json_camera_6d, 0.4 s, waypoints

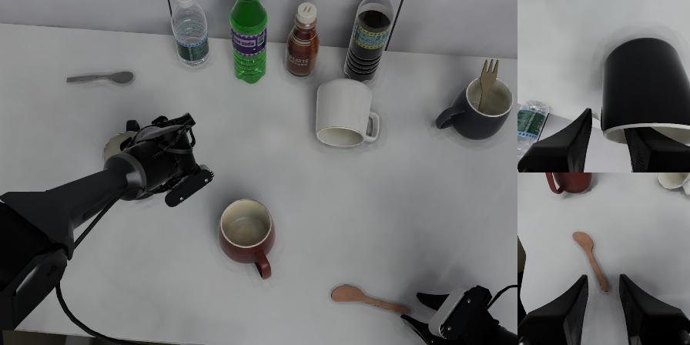R 237 206 890, -58 -20 79, 65 -70 30, 35. L -182 -49 971, -31 -12 94, -79 58 -19, 35. Camera 948, 0 -40 -92
{"right": {"position": [0.237, 0.206, 0.890], "rotation": [-0.496, -0.683, -0.536, 0.646, -0.703, 0.298], "gripper": 0.035}, "left": {"position": [-0.182, -0.049, 0.971], "rotation": [0.527, 0.804, 0.276, -0.790, 0.583, -0.189], "gripper": 0.035}}

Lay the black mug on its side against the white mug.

{"right": {"position": [0.237, 0.206, 0.890], "rotation": [-0.494, -0.685, -0.536, 0.647, -0.701, 0.300], "gripper": 0.036}, "left": {"position": [-0.182, -0.049, 0.971], "rotation": [0.527, 0.804, 0.275, -0.790, 0.583, -0.189], "gripper": 0.000}}
